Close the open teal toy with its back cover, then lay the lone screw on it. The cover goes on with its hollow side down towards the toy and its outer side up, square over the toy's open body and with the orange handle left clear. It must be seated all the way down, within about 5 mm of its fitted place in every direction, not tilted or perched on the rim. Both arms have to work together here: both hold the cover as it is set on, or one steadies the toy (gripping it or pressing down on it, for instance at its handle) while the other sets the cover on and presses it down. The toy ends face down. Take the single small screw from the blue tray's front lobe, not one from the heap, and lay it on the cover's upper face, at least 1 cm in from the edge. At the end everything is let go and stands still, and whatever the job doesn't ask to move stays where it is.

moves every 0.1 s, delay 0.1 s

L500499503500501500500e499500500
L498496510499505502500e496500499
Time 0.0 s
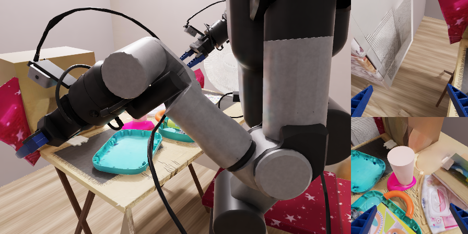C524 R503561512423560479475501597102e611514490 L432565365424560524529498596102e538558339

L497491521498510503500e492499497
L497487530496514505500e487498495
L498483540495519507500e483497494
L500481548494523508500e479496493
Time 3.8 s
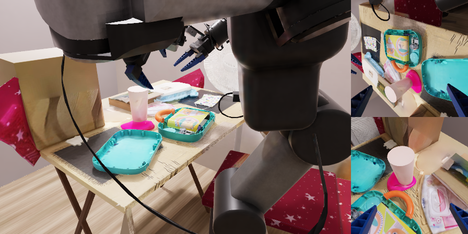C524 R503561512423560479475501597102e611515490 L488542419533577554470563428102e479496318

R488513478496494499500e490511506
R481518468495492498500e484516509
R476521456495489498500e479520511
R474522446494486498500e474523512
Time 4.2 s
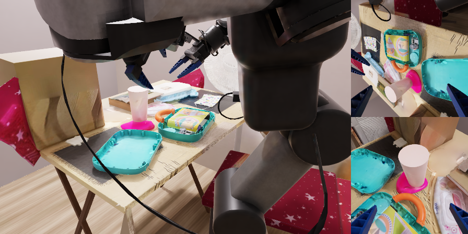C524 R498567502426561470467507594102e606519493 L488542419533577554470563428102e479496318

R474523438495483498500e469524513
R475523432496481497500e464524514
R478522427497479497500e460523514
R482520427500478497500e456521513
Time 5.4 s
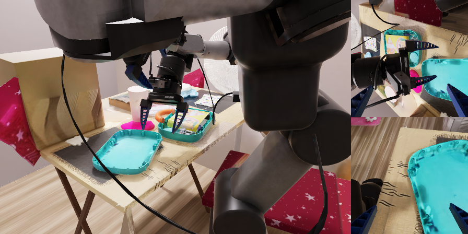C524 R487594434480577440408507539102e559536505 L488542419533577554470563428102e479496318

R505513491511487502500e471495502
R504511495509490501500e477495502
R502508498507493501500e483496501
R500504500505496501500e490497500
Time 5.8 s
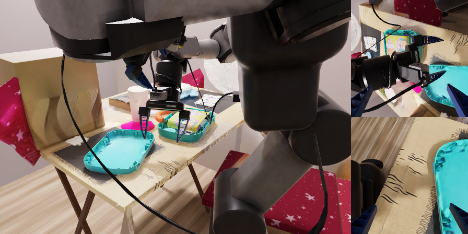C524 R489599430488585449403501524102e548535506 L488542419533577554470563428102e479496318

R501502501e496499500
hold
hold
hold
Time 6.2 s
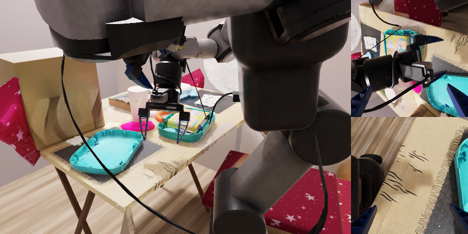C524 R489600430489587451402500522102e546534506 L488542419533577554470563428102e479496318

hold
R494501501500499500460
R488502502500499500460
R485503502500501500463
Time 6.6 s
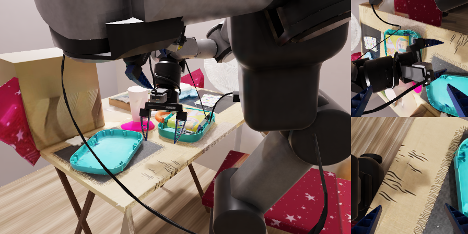C524 R487600431490587451402500521079e545534506 L488542419533577554470563428102e479496318

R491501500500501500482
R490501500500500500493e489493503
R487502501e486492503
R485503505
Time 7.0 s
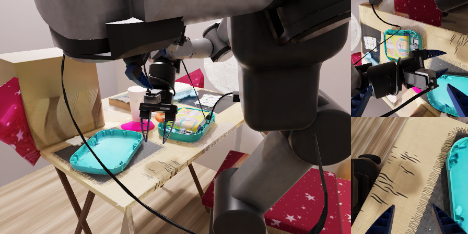C524 R483601431490587451402500521052e541534505 L488542419533577554470563428102e479496318

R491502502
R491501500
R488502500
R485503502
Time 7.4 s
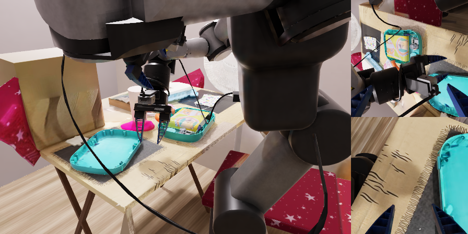C524 R479602432490587452402500521051e538533505 L488542419533577554470563428102e479496318

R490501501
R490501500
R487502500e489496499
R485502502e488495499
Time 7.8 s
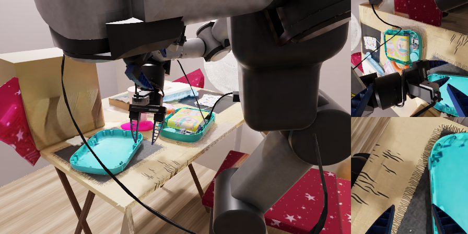C524 R474603432490587452402500521051e534533503 L488542419533577554470563428102e479496318

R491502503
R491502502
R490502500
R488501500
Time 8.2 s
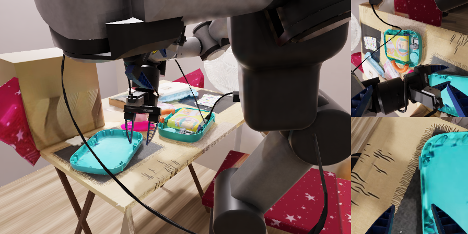C524 R471604433490587452402500521051e531532503 L488542419533577554470563428102e479496318

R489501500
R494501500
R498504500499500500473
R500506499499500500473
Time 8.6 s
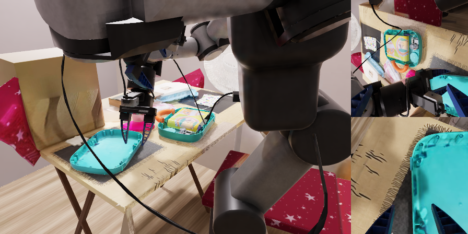C524 R467604434489587452402499521046e529532501 L488542419533577554470563428102e479496318

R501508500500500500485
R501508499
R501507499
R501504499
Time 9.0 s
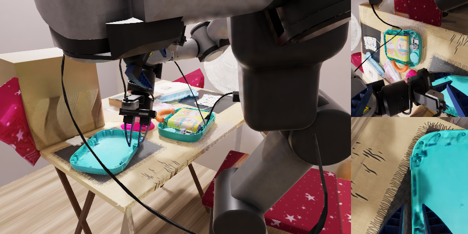C524 R467607434489587452402499520025e529532501 L488542419533577554470563428102e479496318

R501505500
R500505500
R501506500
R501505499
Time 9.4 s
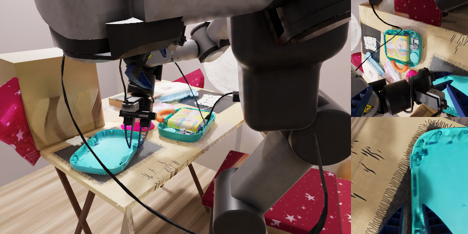C524 R467608434489587452402499520025e529533500 L488542419533577554470563428102e479496318

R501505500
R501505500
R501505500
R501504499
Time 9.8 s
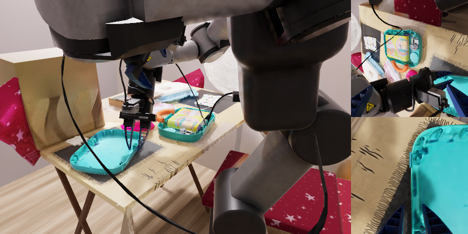C524 R467610434489587452402499520025e529533500 L488542419533577554470563428102e479496318

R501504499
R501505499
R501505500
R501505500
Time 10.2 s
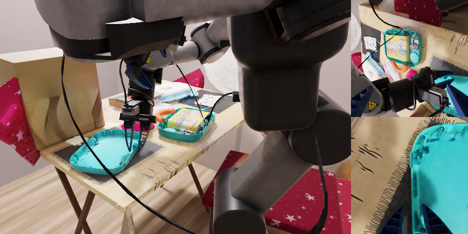C524 R467611434489587451402499520025e529534499 L488542419533577554470563428102e479496318

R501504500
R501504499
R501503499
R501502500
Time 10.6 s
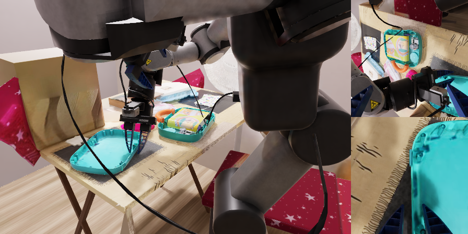C524 R467612434489587451402499520025e529534499 L488542419533577554470563428102e479496318

hold
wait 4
R500500499500500500475
R500500500500500500475
R500494500500500500489
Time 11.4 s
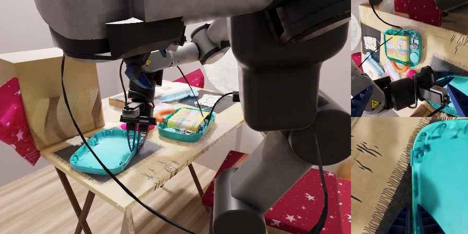C524 R467613434489587451402499520007e529534499 L488542419533577554470563428102e479496318

R500488500
R499486500
R497485500
R497484500
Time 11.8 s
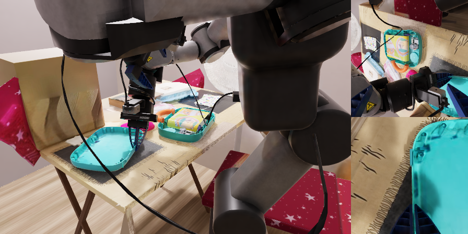C524 R468609434490587451402500521003e530533500 L488542419533577554470563428102e479496318

R497482500
R502486504500495502498
R505490508501490504498
R507493512502490504498
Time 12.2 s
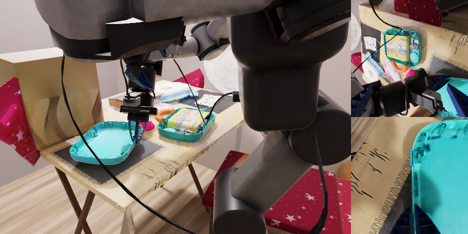C524 R468604435491587451401498515003e529531502 L488542419533577554470563428102e479496318

R505495508501493503498
R505496508501492503498
R507494509501489503498
R507493512501489503498
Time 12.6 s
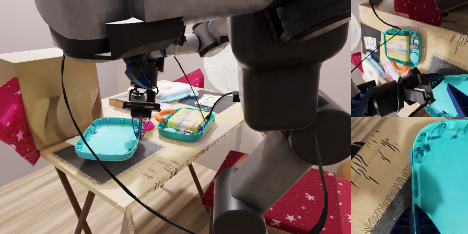C524 R471602438494587451400493501003e531529505 L488542419533577554470563428102e479496318

R503495508501493503498
R503495508501493503498
R506494510501489504498e500487510
R506494512501488504498e500486511
